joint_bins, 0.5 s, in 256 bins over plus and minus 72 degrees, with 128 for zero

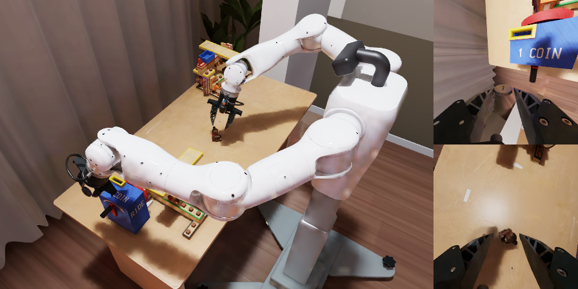R joints 3 -61 -27 -80 35 21 45, 491 -46 108, 12 29 -95, 95 25 20, 50. L joints 7 -28 -9 -56 11 1 -60, 582 542 237, 49 16 -86, -86 -5 -50, 35. Camera -79 816 1036, 39 -58 -71, -83 -56 0

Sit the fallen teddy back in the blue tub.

100 142 147 158 153 87 138 156 128 128 128 128 128 128 128 0
